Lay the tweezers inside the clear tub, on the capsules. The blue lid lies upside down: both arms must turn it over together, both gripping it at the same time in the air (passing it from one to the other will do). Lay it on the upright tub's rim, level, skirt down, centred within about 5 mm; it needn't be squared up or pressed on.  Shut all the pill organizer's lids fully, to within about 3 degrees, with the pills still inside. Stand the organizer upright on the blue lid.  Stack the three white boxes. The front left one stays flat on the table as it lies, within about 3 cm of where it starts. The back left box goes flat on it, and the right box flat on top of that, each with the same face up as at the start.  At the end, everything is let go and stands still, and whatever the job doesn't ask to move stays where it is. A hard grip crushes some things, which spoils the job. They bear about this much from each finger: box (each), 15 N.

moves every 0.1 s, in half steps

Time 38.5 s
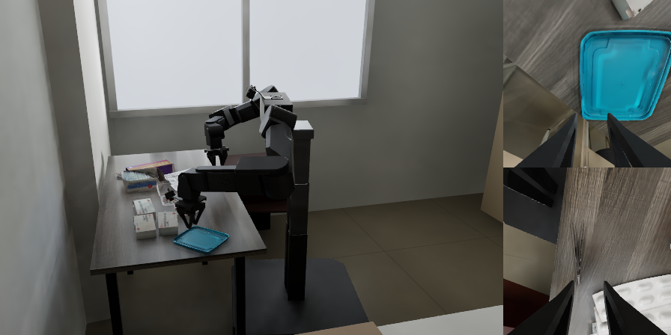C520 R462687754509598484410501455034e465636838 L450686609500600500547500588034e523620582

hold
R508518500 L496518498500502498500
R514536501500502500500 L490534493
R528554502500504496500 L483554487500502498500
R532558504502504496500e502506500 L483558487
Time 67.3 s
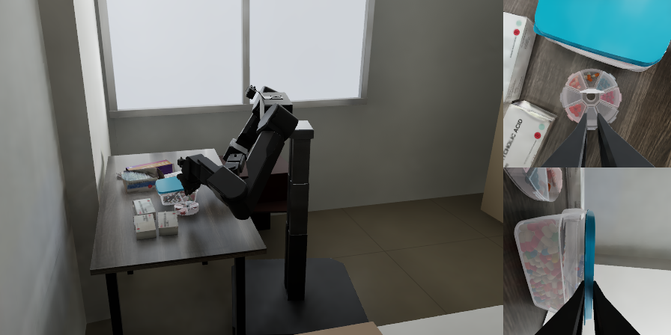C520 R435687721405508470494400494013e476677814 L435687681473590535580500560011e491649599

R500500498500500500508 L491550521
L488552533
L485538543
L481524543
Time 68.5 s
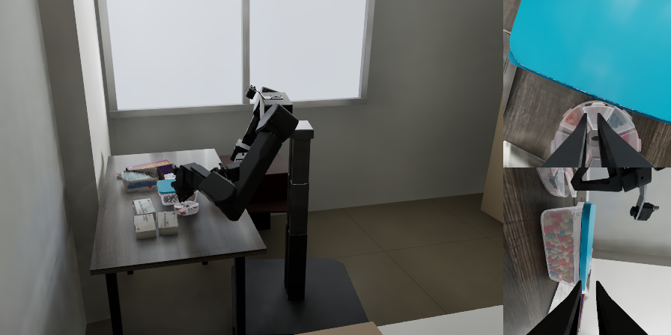C520 R446686727404509472493401491017e485679819 L427700691473590535579501561011e482655608

R539460522494496502500 L507530508
R541470517494496500500e535500524 L511520509
R541468523e543502525 L512516507
R533474520494500498500 L512502507
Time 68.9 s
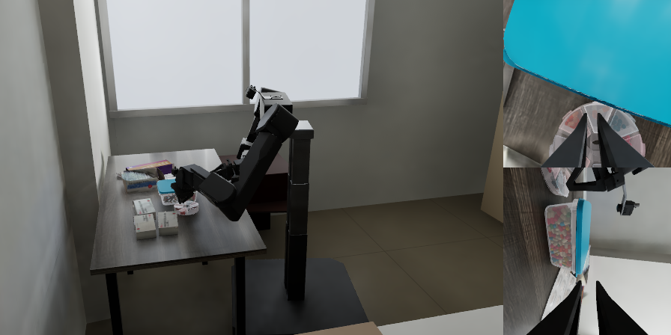C520 R455684731405510471492401491017e490678823 L427701691473590535579501561011e482655608

R509476511 L512488507
R498476502494500504500 L509474509
R498476500494498504500 L505464508
R498476500494498504500e512502505 L495468488
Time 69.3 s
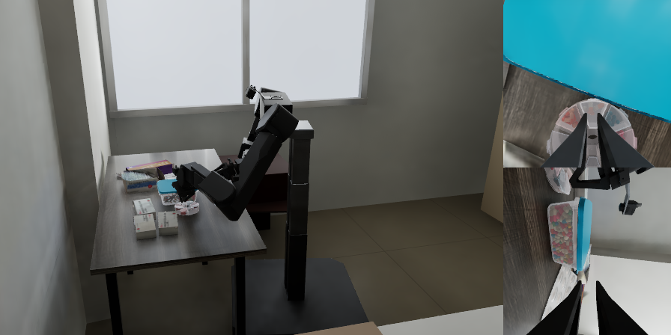C520 R455684732405511471492401491017e492678825 L429699691476591533579499561011e482655608

R498478502e516504505 L484478465
R500486506 L480494441
R502494500 L476496436
R500496500 L480510461
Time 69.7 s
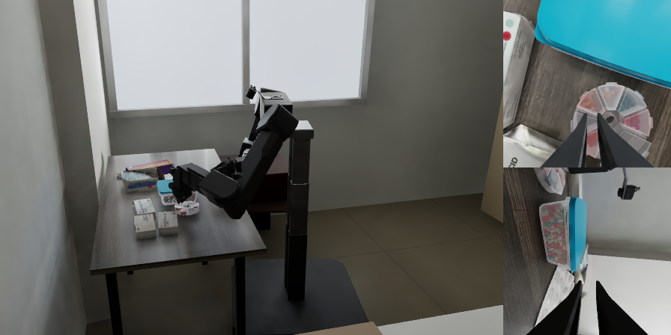C520 R455681732405509470493400494017e493678825 L426697683475590535580499559011e485650603

L487524483
L498534500
L502540502
Re514506499 L510536507
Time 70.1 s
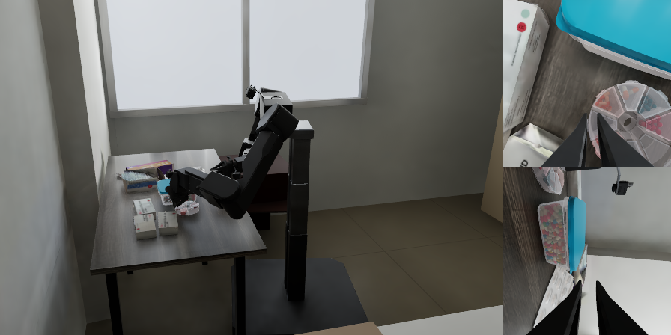C520 R455681732405508470494400494017e493678825 L423700680472590535579501561011e486650602

Re514506499 L513524509
L512502507
L511488509
L509474509
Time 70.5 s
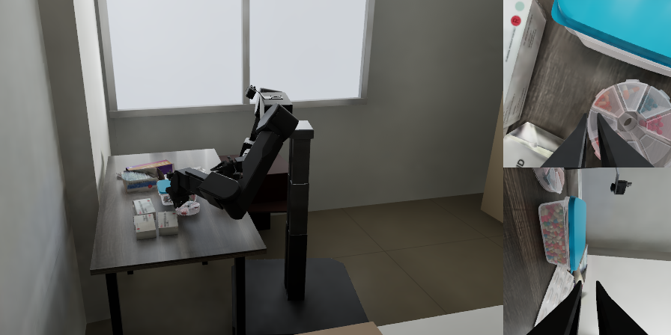C520 R455681732405508470493400494017e495679826 L424701680473590533579501561011e486650602

L505466508
L517470511
L532478508
L558492506
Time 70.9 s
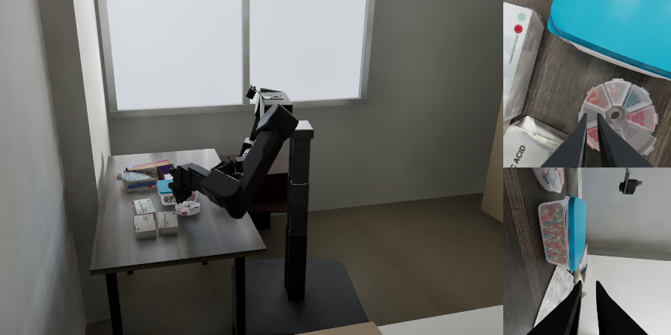C520 R455681732405508470493400494017e495679826 L428696681474590534579500561011e487649601

L572500508
L570502508
L560498510
L538512506
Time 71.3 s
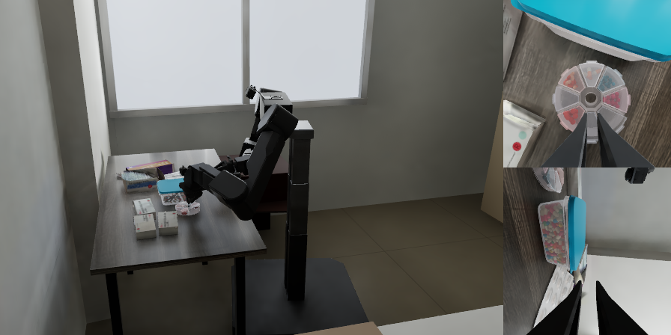C520 R455681732405508470493400494017e495679826 L438696681474590534579500561011e492649598

Re510506499 L522530505
Re512506499 L510540503
L510546501
L510534501
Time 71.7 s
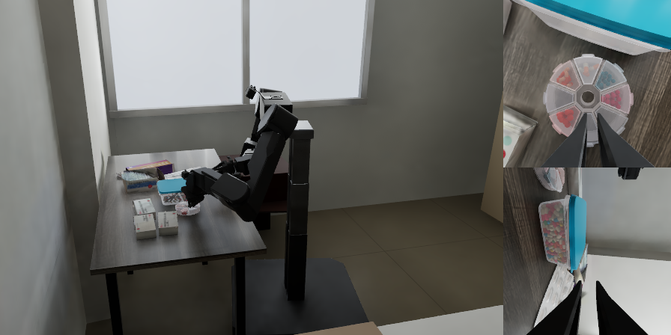C520 R455681732405509470493400493017e496679826 L439700681473590535579501561011e494650598

L510520503
L510516503
L510504503
L510496503
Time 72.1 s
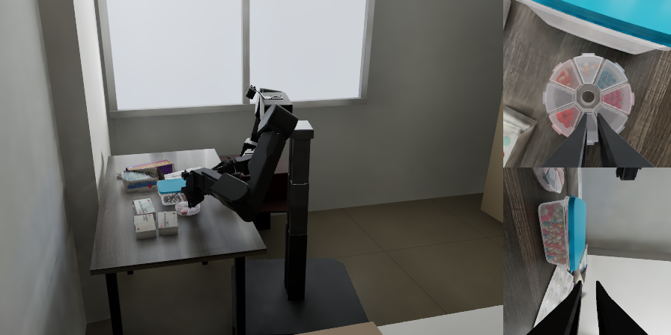C520 R455681732405508470493400494017e496679826 L439701681473590535580501561011e494650598

L508488504
L506490506
L505488508
L505484508
